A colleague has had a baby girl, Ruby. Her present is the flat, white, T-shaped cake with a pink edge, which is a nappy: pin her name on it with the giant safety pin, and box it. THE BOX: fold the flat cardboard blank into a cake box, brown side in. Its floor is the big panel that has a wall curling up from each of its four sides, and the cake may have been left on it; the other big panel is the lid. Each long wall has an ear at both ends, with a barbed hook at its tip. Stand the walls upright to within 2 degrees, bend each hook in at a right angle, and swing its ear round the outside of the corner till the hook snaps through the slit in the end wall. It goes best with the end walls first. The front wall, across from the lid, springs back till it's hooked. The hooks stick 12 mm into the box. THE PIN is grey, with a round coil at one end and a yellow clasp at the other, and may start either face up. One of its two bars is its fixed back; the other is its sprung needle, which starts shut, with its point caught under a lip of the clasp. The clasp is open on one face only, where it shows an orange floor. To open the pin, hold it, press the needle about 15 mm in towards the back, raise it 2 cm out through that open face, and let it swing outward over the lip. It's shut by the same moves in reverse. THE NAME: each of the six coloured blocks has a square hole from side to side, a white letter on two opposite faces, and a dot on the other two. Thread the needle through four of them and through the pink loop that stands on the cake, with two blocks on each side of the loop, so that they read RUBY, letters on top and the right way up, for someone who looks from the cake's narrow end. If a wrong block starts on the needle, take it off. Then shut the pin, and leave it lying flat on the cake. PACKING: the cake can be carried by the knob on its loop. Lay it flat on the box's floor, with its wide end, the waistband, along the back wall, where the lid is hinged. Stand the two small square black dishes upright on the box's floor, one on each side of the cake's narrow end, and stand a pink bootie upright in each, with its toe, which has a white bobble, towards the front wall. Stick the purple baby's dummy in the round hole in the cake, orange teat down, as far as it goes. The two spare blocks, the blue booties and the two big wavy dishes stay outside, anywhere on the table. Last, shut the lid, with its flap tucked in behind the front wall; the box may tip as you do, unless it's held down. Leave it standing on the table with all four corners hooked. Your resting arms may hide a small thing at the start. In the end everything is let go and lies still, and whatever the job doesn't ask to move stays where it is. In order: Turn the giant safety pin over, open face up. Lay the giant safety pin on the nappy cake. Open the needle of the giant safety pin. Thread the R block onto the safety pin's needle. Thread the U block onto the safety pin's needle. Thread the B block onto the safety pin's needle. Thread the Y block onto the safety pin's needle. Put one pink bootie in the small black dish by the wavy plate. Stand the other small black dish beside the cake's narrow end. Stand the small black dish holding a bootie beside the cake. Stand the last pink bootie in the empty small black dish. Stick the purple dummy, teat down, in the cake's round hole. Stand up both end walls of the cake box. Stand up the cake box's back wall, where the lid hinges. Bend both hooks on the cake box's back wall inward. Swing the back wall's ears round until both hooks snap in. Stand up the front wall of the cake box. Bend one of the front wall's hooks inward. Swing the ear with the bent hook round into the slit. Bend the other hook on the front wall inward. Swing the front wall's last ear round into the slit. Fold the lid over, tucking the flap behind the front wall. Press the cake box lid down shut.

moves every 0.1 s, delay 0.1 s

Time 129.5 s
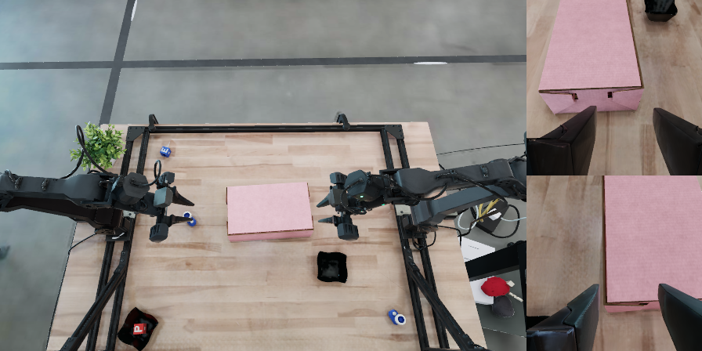C565 R540721324429570498497500600039 L451718324580560501500501400039

R531491501500502510500
R520494501500501507500
R509495500500500504500
R503497500
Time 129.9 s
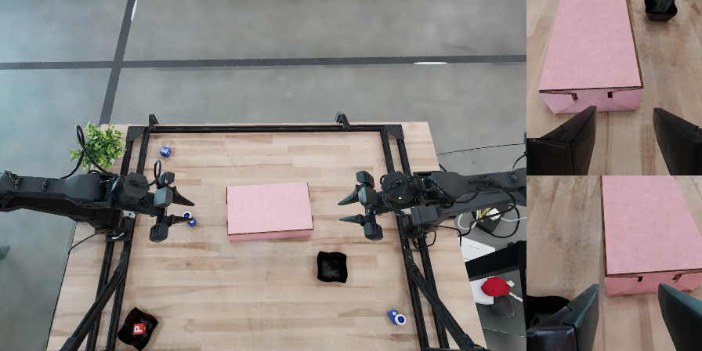C565 R551718324421561500500500600039 L451718324580560501500501400039

R500497500
R499497500
R499497500
R500497500
R500497500
hold
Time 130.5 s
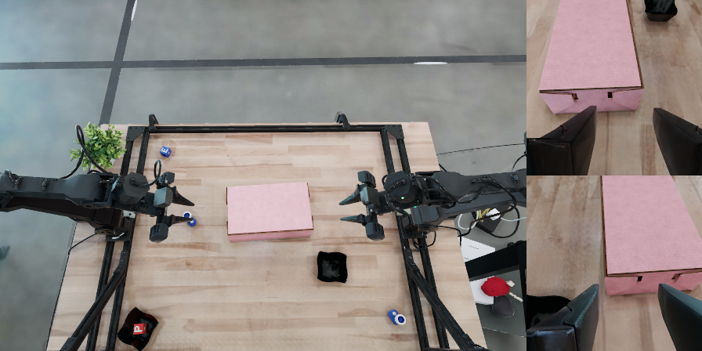C565 R552718324420560500500500600039 L451718324580560501500501400039

hold
hold
hold
hold
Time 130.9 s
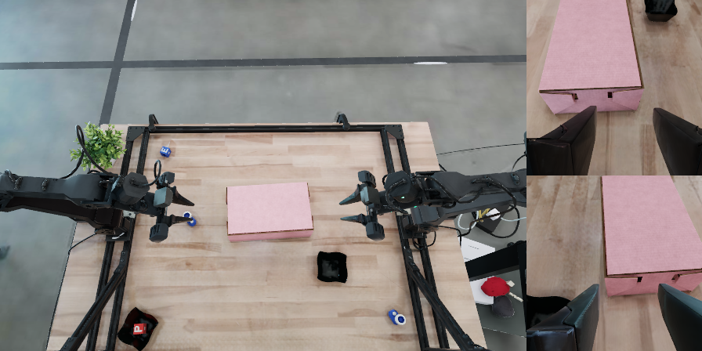C565 R552717324420560500500500600039 L451718324580560501500501400039

hold
hold
hold
hold
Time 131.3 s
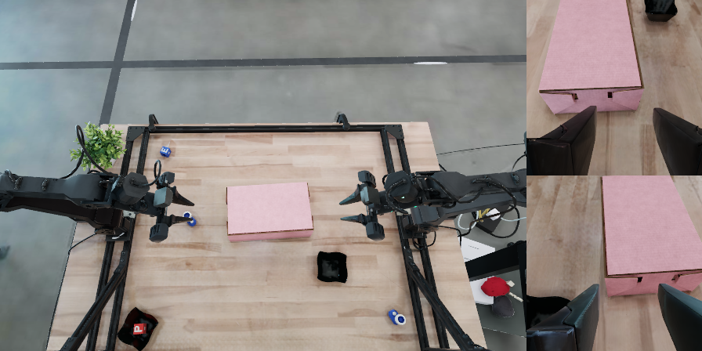C565 R552717324420560500500500600039 L451718324580560501500501400039

hold
hold
hold
hold
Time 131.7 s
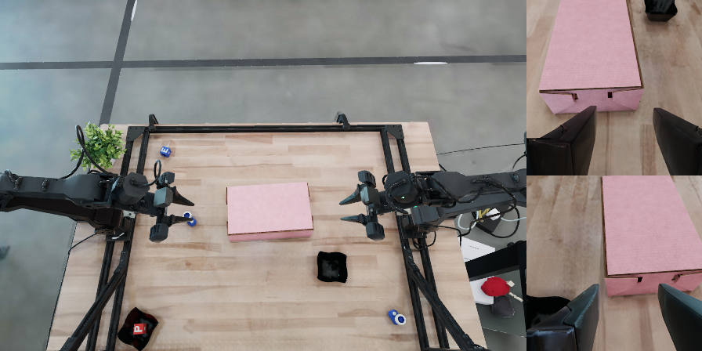C565 R552717324420560500500500600039 L451718324580560501500501400039

done
